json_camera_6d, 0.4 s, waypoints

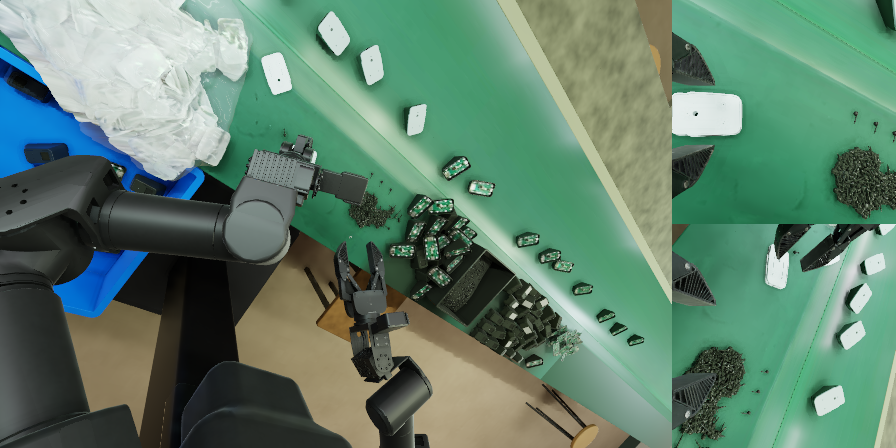R 52 48 749, -12 -93 35, 93 2 38, 63. L -71 -134 691, 1 -27 96, -27 93 27, 56. Camera 714, 35 36 -86
{"right": {"position": [0.052, 0.048, 0.749], "rotation": [0.359, -0.365, -0.859, 0.926, 0.021, 0.378], "gripper": 0.063}, "left": {"position": [-0.071, -0.134, 0.691], "rotation": [0.963, 0.263, 0.063, -0.271, 0.925, 0.266], "gripper": 0.056}}

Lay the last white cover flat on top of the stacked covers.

{"right": {"position": [0.053, 0.048, 0.749], "rotation": [0.360, -0.365, -0.859, 0.925, 0.021, 0.378], "gripper": 0.063}, "left": {"position": [-0.068, -0.135, 0.684], "rotation": [0.961, 0.267, 0.068, -0.276, 0.921, 0.274], "gripper": 0.057}}
